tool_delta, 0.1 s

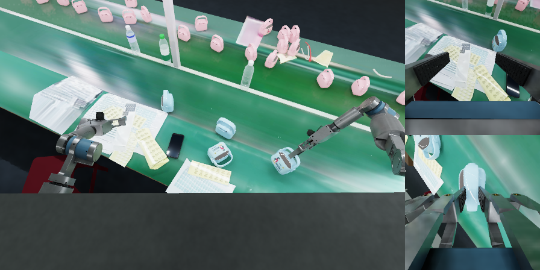R 440 865 367, -45 88 -18, 80 48 35, 23. L -410 752 507, -3 69 72, 100 1 3, 93. Base. Camera 1015, 0 88 48, 100 0 0

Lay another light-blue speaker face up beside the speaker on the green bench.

R502482514514517527477 L500500500500500500500 B500500500
